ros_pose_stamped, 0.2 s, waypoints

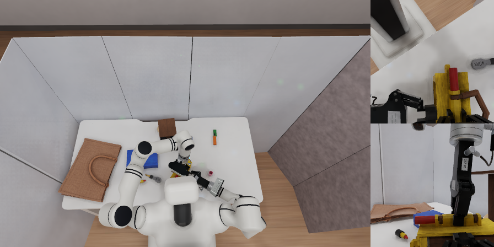R 266 -37 121, 54 84 -8, 84 -54 0, 16. L 289 0 143, -8 6 -99, 54 84 1, 16. Camera -106 12 1395, 49 -3 -87, -3 -100 2
right_pose: {position: {x: 0.2661, y: -0.0366, z: 0.1213}, orientation: {x: -0.646, y: -0.352, z: -0.594, w: 0.324}}
right_gripper: {position: 0.0159}
left_pose: {position: {x: 0.2893, y: 0.0004, z: 0.1429}, orientation: {x: -0.281, y: -0.958, z: -0.018, w: 0.049}}
left_gripper: {position: 0.0161}

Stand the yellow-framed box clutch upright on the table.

right_pose: {position: {x: 0.2657, y: -0.0361, z: 0.1211}, orientation: {x: -0.648, y: -0.354, z: -0.592, w: 0.323}}
right_gripper: {position: 0.0000}
left_pose: {position: {x: 0.2893, y: 0.0004, z: 0.1429}, orientation: {x: -0.282, y: -0.958, z: -0.018, w: 0.049}}
left_gripper: {position: 0.0000}
